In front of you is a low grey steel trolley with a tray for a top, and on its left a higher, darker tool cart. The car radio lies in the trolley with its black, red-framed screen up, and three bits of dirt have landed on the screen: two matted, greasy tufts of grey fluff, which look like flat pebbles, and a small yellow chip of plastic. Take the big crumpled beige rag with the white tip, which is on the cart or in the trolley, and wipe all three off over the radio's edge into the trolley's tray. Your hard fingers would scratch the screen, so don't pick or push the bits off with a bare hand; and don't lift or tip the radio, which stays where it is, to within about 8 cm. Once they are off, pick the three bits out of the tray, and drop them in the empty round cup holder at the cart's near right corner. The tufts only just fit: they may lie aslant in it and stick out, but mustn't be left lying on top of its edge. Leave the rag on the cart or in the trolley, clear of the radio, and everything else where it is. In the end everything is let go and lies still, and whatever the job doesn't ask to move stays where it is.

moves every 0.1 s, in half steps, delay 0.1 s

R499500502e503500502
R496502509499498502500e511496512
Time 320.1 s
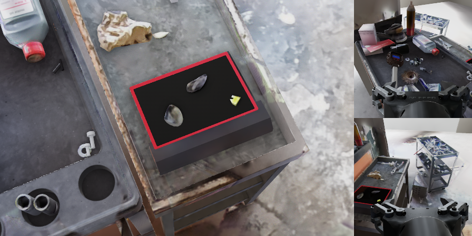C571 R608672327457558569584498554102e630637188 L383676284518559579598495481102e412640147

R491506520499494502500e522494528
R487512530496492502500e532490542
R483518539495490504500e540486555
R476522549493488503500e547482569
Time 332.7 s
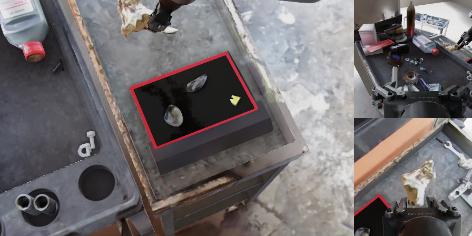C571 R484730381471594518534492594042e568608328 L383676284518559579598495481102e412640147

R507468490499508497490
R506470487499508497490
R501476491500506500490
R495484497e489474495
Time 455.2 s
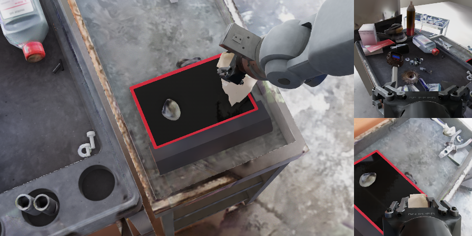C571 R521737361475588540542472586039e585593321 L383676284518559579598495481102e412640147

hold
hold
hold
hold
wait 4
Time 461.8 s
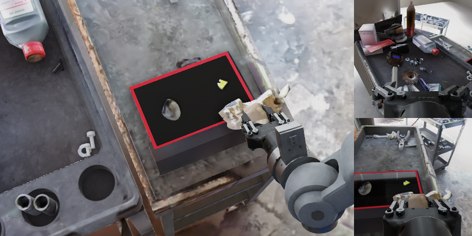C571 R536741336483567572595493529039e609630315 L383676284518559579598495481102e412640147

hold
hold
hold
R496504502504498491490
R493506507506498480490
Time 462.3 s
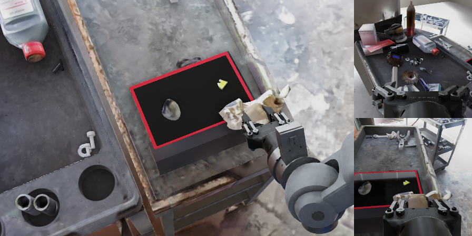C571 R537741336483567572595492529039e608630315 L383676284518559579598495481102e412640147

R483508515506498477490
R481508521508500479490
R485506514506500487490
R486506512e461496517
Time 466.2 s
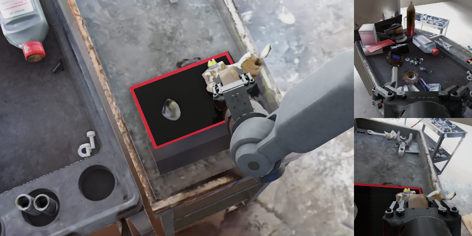C571 R524747361494565576592474529039e583628326 L383676284518559579598495481102e412640147

R495504521e482494505
R494506523e479494505
R492506529
R499504519
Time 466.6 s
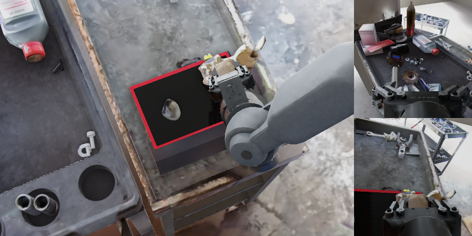C571 R523748365494565576592475530039e581627327 L383676284518559579598495481102e412640147

R496504519
R492506521
R495506518
R499494502e488486504
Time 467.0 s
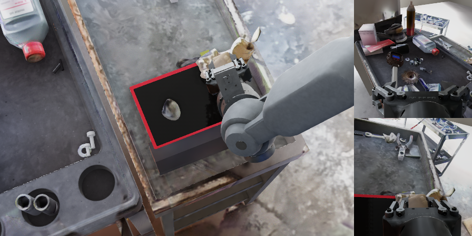C571 R522749369494565576592474529039e579627327 L383676284518559579598495481102e412640147

R501482488497502498490e491474503
R499484487
R495490482
R497494473497500501490
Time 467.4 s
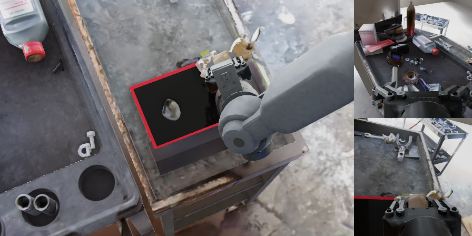C571 R522746368496566575592474528039e578624327 L383676284518559579598495481102e412640147

R494492467496500499490
R496490468496502499490
R493490468
R493492475497500501490
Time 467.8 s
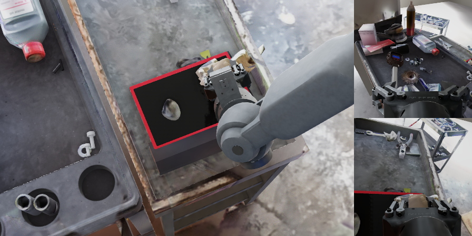C571 R521745362497568574592474528039e578623328 L383676284518559579598495481102e412640147

R494494474496498499490
R495496472
R496496468496500499490
R494496467494500498490
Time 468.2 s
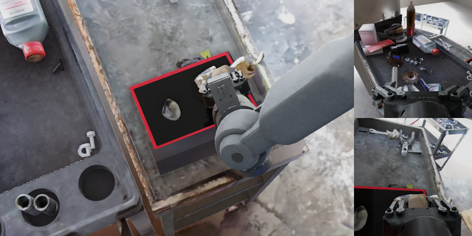C571 R520744357497569572592474529039e577623328 L383676284518559579598495481102e412640147

R492496465
R491496467496498499490
R493498471
R498498472496498499490
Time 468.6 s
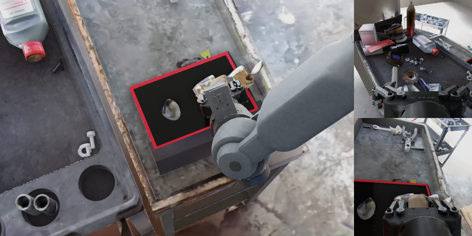C571 R519744351497572570592474531039e576622328 L383676284518559579598495481102e412640147

R496496471
R496496468497500501490
R494496467496500502490
R495498465494498501490
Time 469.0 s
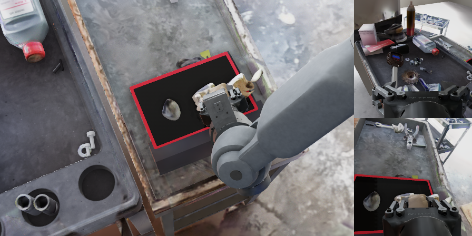C571 R519743346497573568592475531039e575622328 L383676284518559579598495481102e412640147

R496498463
R498498472
R495498472497498501490
R496498471496498499490
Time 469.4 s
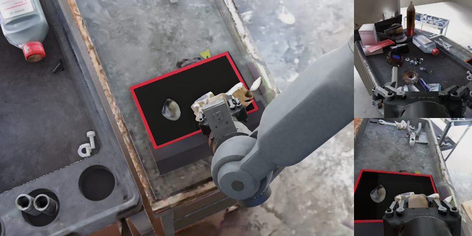C571 R518743341497574567591475532039e574623328 L383676284518559579598495481102e412640147

R494498467
R494498467496498499490
R493500464
R497498473
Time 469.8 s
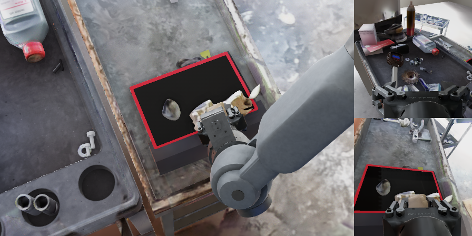C571 R518742336496576565591475533039e573623328 L383676284518559579598495481102e412640147

R489500473497498501490
R487500474496498502490
R483500469
R484500470496498502490
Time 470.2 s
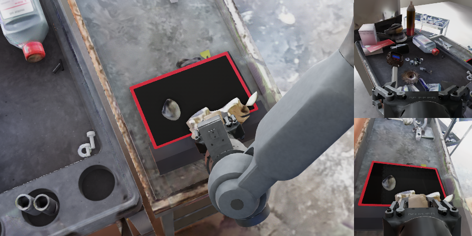C571 R516742331496577564591476535039e571624328 L383676284518559579598495481102e412640147

R485500473
R486500478497500501490
R485500480
R482500480497500501490
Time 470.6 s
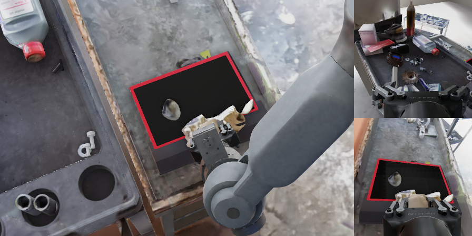C571 R513742327495578563591477536039e568626329 L383676284518559579598495481102e412640147

R485500483
R486500485
R488502486498500499490
R491502489
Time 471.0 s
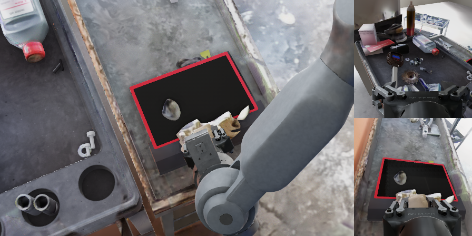C571 R510742324495578562591477535039e565628329 L383676284518559579598495481102e412640147

R491502489
R491502489
R489502488
R492502487497502501490
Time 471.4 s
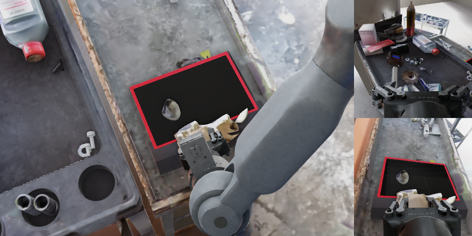C571 R508742323496578562591477536039e563628329 L383676284518559579598495481102e412640147

R492502487
R491502489e481502499
R491502489e478502500
R491502489
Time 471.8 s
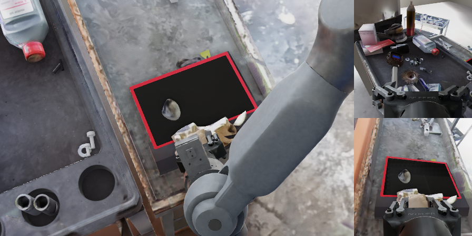C571 R507742321496579561591477535039e561629329 L383676284518559579598495481102e412640147

R494502491
R495504489500502500490
R495504487
R493504483499502502490
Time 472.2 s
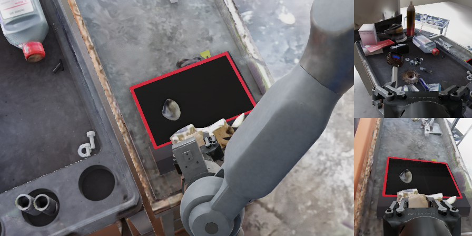C571 R506742320497578562591477534039e559629329 L383676284518559579598495481102e412640147

R493502485
R495502489
R496502492
R497502493
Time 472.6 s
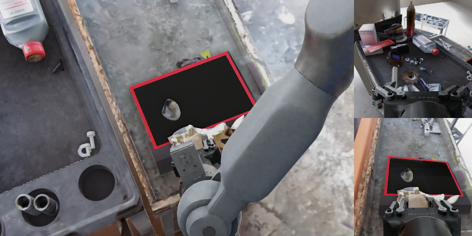C571 R506742319497578562592477533039e557630328 L383676284518559579598495481102e412640147

R497502493
R499502494
R499502494
R498500496
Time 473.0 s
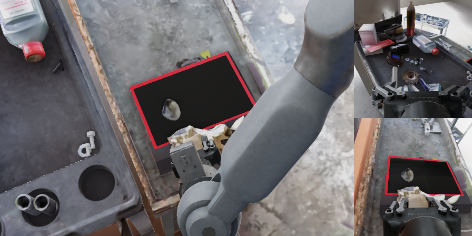C571 R505743319497579562592478533039e557631328 L383676284518559579598495481102e412640147

hold
hold
hold
hold
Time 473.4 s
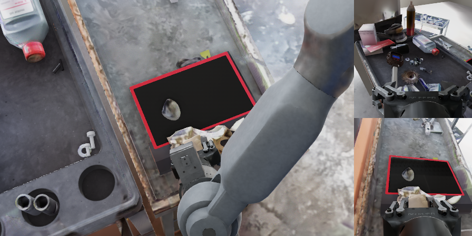C571 R505743318497579561592478533039e557631328 L383676284518559579598495481102e412640147

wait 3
R498494506
R496488512
R493490524
R493494531
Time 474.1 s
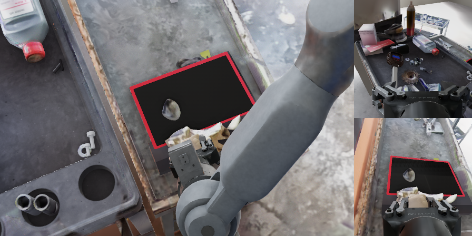C571 R504742319496579561591478534039e558630329 L383676284518559579598495481102e412640147

R498496528
R497500529
R494506533506504499490
R495506535506504499490e490496500
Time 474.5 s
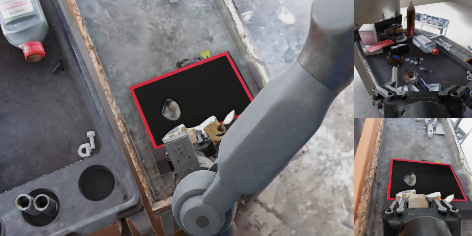C571 R502742323496579561592478534038e558629329 L383676284518559579598495481102e412640147

R494508533504502501490
R497508537
R497508539506500499490
R500506534
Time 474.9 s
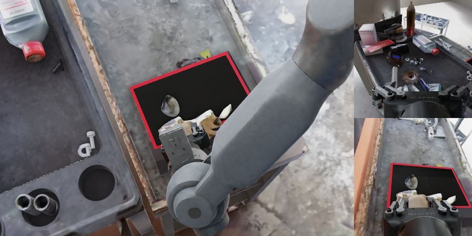C571 R500744328495578562592478534038e558629329 L383676284518559579598495481102e412640147

R499506533
R498508535
R494508540
R494506540
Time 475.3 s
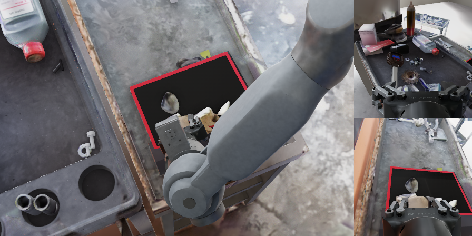C571 R498745333496578563591478534038e558629329 L383676284518559579598495481102e412640147

R498504528
R499504526
R497504529
R495504535
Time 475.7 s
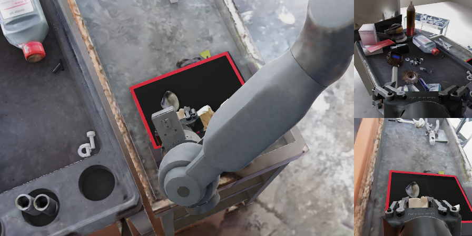C571 R497746336496578563591478534037e558629329 L383676284518559579598495481102e412640147

R494504537
R491506538
R489506534
R488506531
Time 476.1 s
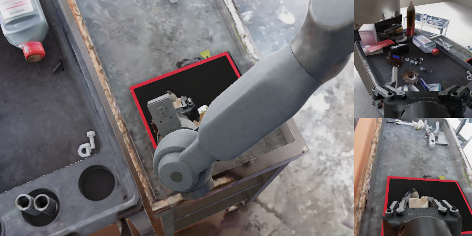C571 R495747343496577563591477534037e559629329 L383676284518559579598495481102e412640147

R492504533
R493502534
R493502534
R494502533
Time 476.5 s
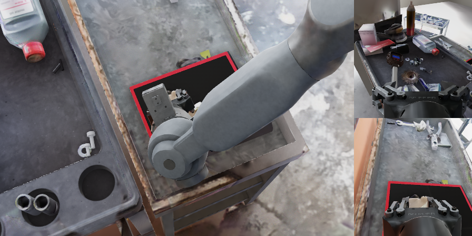C571 R492748348496578563591478534036e558629329 L383676284518559579598495481102e412640147

R496500531
R499500526
R497500525
R498500523
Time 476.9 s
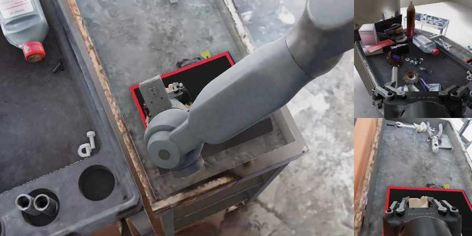C571 R491749351496578563591478534036e558630329 L383676284518559579598495481102e412640147

R497498525
R498498523
R498498520
R499498519
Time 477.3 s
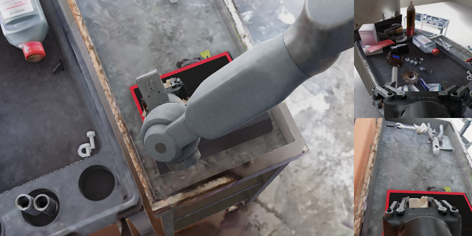C571 R490749354496578563591478534036e558630329 L383676284518559579598495481102e412640147

R500498517
R502496518
R502496518
R501496520
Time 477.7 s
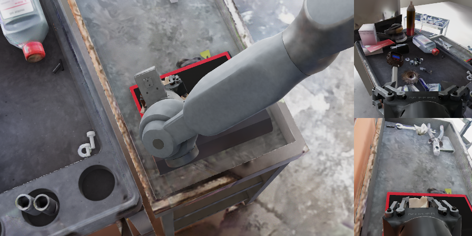C571 R489749355496578563591478534036e557630328 L383676284518559579598495481102e412640147

R501494520
R499494519
R499494519
R500494522
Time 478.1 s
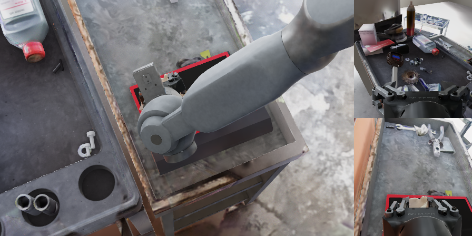C571 R488749357496578563591478534036e557630328 L383676284518559579598495481102e412640147

R500494522
R501494520
R503494514
R505494511
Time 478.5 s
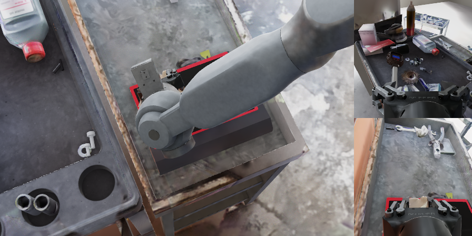C571 R488749359496578563591478534036e557630328 L383676284518559579598495481102e412640147

R503494509
R503496509
R503496509
R504496508
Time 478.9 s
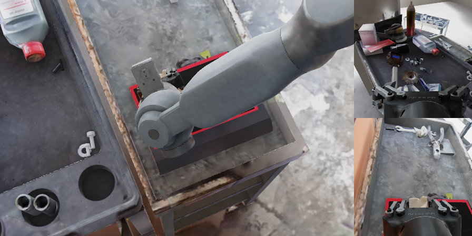C571 R488749359496578563591478534036e557630329 L383676284518559579598495481102e412640147

R504498505
hold
hold
hold
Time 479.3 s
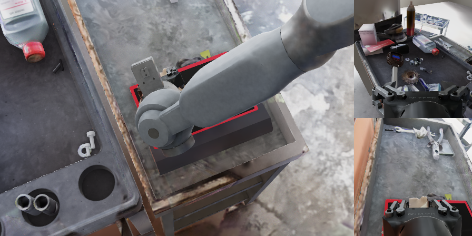C571 R488748360496577563592477533036e557629329 L383676284518559579598495481102e412640147

hold
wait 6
R494504508499502502490
R489510519498502503490
R487510518
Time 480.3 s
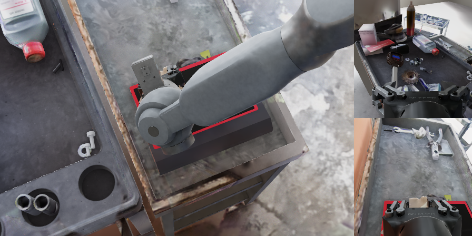C571 R488749361496577563592478533036e557630328 L383676284518559579598495481102e412640147

R487510518493500503490
R484512516491500503490
R484510523491502503490
R484512523492502502490
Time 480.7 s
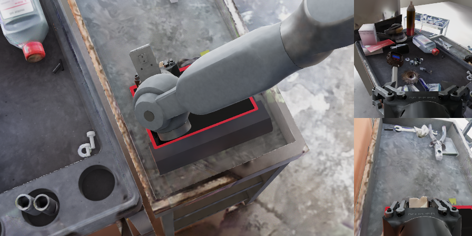C571 R486751365495580560592481533036e558631328 L383676284518559579598495481102e412640147

R487506518
R485506514495500504490
R483508515492500504490
R484508523492500502490
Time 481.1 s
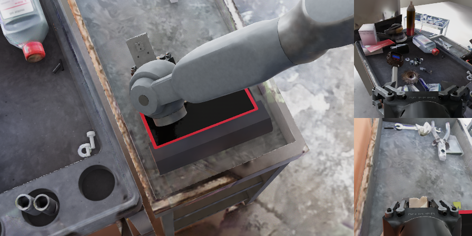C571 R483753369494583556593484534036e557632328 L383676284518559579598495481102e412640147

R483508525492500502490
R483506517493500503490
R483504517495500504490
R481506516493498503490
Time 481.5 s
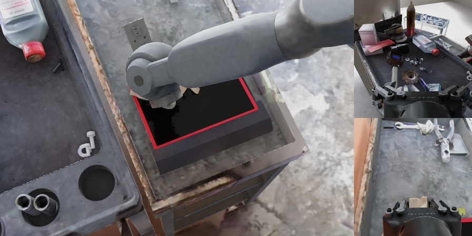C571 R481755374493585552593486535036e556633328 L383676284518559579598495481102e412640147

R483504517493498503490
R486504517
R485504514494500501490
R484504509493498503490
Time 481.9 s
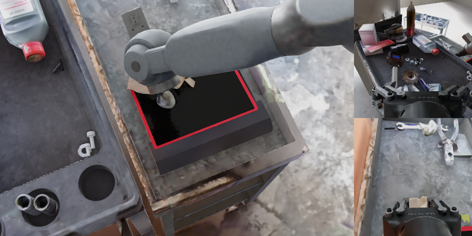C571 R479756377492587548592488536036e555633328 L383676284518559579598495481102e412640147

R486500510
R492502509e488494499
R490502508497500501490e486494500
R489500509
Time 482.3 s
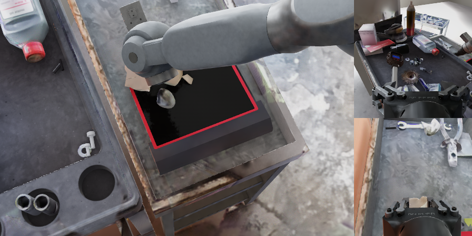C571 R477757379491588546592490537036e554634328 L383676284518559579598495481102e412640147

R490498510497500501490
R491500506
R491500506498498503490
R489502505
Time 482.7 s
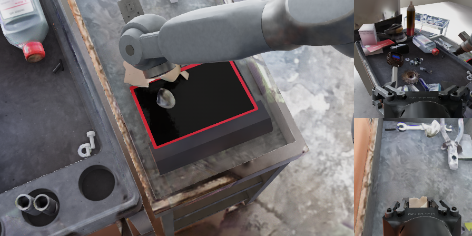C571 R476756381491589545592491537036e552633328 L383676284518559579598495481102e412640147

R491502506496500502490
R491500506
R488500506
R489500505497498501490
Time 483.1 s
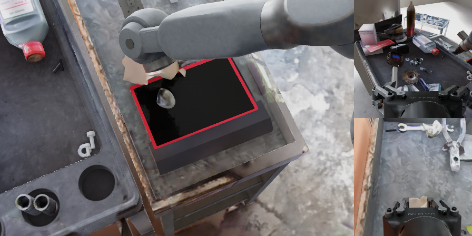C571 R476757383490589544592491537036e552634328 L383676284518559579598495481102e412640147

R488502504
R488500506498500503490
R490500500
R494500498
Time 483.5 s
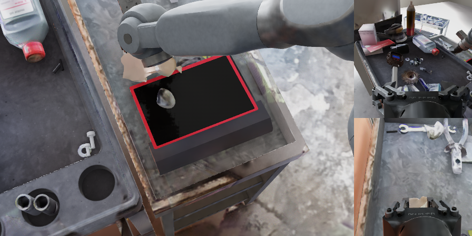C571 R474757385489589544592492538036e551634327 L383676284518559579598495481102e412640147

R495500497
R496500495
R496500495
R496500495
R496500495
R498502496
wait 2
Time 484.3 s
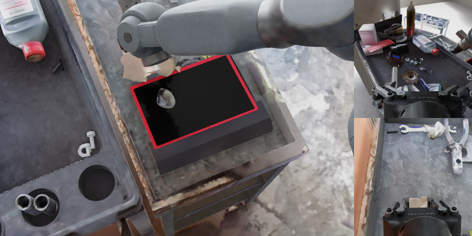C571 R474757384489590543592493538036e551634327 L383676284518559579598495481102e412640147

hold
hold
hold
hold
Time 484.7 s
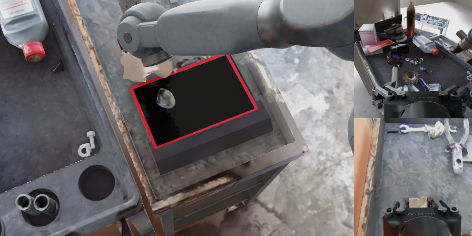C571 R474757384489590543592493538036e551634327 L383676284518559579598495481102e412640147

hold
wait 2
R500504500497498501490
R500508500493496503490
R502510501492496504490
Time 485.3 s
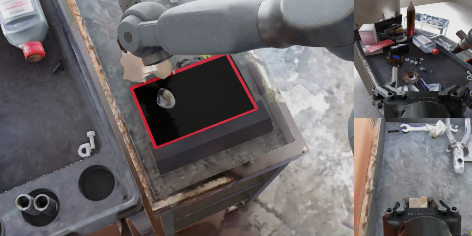C571 R474757384487590541592495540036e551635327 L383676284518559579598495481102e412640147

R503512502495496504490
R502510501496496502490
R503510499496498499490
R503512499496498499490
